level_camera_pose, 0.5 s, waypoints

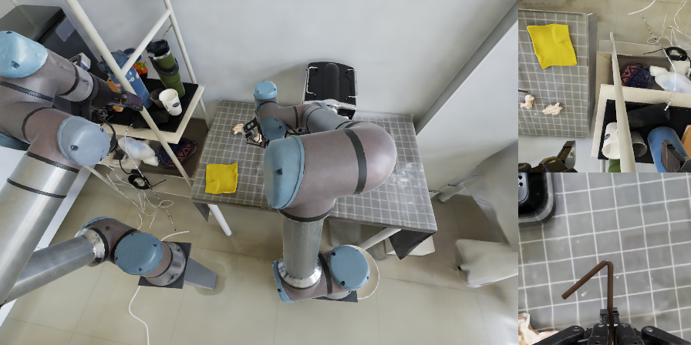R 3 846 613, 0 100 -1, -28 -1 -96, 5. L -412 496 514, 4 87 49, -100 0 8, 88. Camera 930, -3 87 49, 100 4 0
R501711403500600499472499404005 L397624378504587549400500508088

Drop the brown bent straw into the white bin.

R502708390500600499463500407000
